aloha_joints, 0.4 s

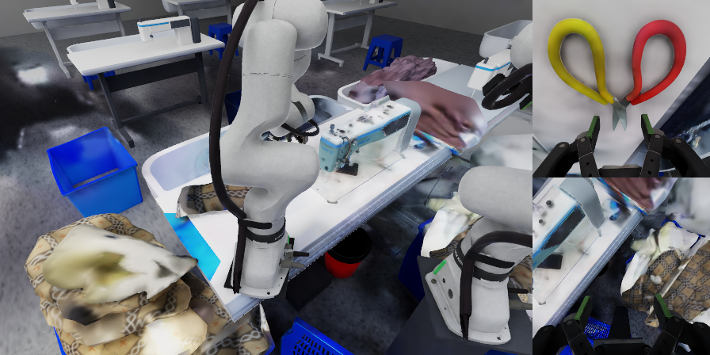R joints -4 -62 -7 -161 -2 126 -5, 348 -335 377, 45 0 -89, 0 -100 0, 86. L joints 7 26 -12 -132 -46 175 -108, 582 256 23, 32 -17 -93, 47 88 0, 60. Camera -525 168 739, 75 15 -64, 20 -98 0
[0.119, 0.447, -0.211, -2.308, -0.795, 3.059, -1.894, 0.70, -0.071, -1.081, -0.114, -2.805, -0.036, 2.194, -0.095, 1.00]

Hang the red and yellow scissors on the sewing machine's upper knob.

[0.166, 0.485, -0.261, -2.290, -0.823, 3.082, -1.833, 0.69, -0.071, -1.081, -0.114, -2.805, -0.036, 2.194, -0.095, 1.00]
